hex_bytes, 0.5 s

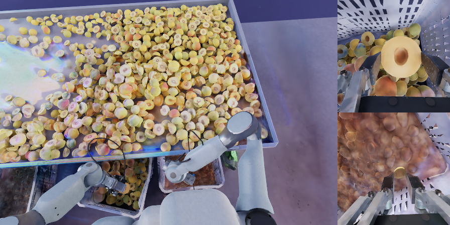R 44 1215 189, 6 99 14, -51 15 -85, 20. L -261 1206 105, 32 94 -11, -36 1 -93, 60. Camera 1461, -1 90 43, 100 1 0

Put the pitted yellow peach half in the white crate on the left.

7F080D9EB800800800D906F6839AEE800800800743
